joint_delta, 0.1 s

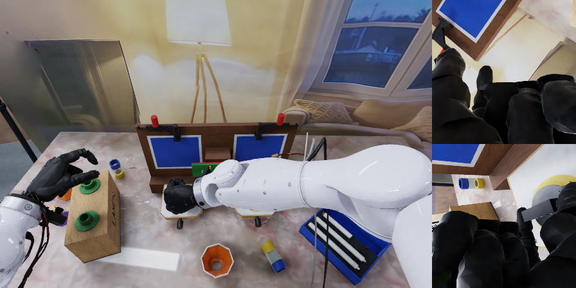R joints -10 -81 -34 -66 -88 2 -25, 486 116 94, 49 5 -87, 9 -100 0, 32, tips -18 -126 181, -14 -172 183, -18 -134 104, -4 -136 98, 14 -135 95. L joints 114 -52 -106 -109 11 -10 1, 452 306 272, 41 -91 1, 91 41 0, 23, tips 11 137 194, 11 171 182, 1 131 108, 14 131 99, 30 132 94. Camera 84 -9 723, 71 2 -70, 3 -100 0

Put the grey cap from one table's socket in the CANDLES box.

R502502501497502499501468t500500500i500499500 L500500500500500500500502t501500500i500500500
